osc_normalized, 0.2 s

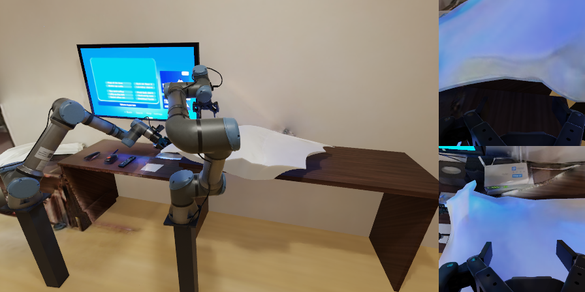R 380 -513 279, 47 -2 -88, 1 -100 2, 88. L 473 -254 9, -1 -82 -58, -100 1 1, 88. Camera -903 -745 639, 91 11 -39, 12 -99 0

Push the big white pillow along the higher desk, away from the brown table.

[0.000, 0.000, 0.000, 0.000, 0.000, 0.000, -1.00, -0.024, -0.069, 0.000, 0.002, 0.001, 0.008, -1.00]
